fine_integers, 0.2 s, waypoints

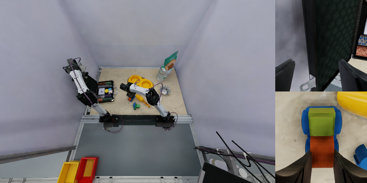R 243 72 49, 21 -14 -97, -54 -84 0, 30. L 307 548 273, 29 38 -88, 11 -92 -37, 66. Camera -175 -3 959, 48 0 -88, 0 -100 0
24307,7178,4949,29185,-8627,3716,2962,30746,54811,27345,-27189,-675,-4290,6558

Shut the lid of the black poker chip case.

24308,7179,4944,29187,-8543,3739,0,30548,55939,24905,-27233,-658,-4219,6637
